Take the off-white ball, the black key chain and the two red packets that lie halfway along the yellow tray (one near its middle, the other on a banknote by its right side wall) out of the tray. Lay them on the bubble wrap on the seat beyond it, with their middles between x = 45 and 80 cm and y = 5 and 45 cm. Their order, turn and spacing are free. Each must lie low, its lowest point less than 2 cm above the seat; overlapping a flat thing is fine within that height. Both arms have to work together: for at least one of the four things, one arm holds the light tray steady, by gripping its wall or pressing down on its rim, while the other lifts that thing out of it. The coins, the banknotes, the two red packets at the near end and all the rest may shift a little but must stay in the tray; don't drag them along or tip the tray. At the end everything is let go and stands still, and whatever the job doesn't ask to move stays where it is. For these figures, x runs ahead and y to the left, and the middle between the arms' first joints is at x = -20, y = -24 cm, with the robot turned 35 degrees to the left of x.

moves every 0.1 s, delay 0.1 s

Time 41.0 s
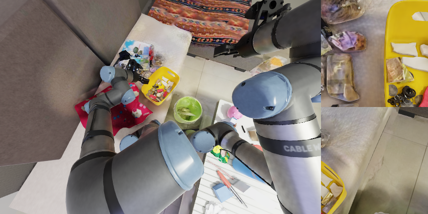C573 R573589338497586551600502502088 L475663356543578545580489441088

R498502501
R490507505498502502500
R479515511495504504500
R466525517492506507500
R451536522488509509500
R438546525485512510500
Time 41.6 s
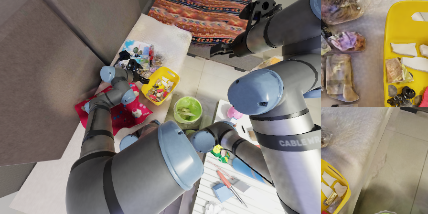C573 R568592340496588548600505499088 L476663356544578545580489441088

R425556525482515511500
R416565523480517510500
R408572518479519509500
R404577511478521507500
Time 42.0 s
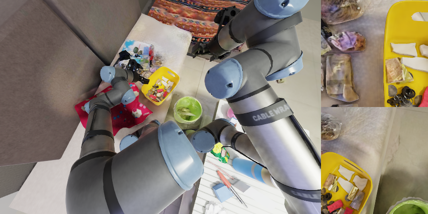C573 R552604346493593536598513487088 L476663356543578545580489441088

R403579503478522505500
R405580495478523502500
R410579488479523500500
R417575483480522498500
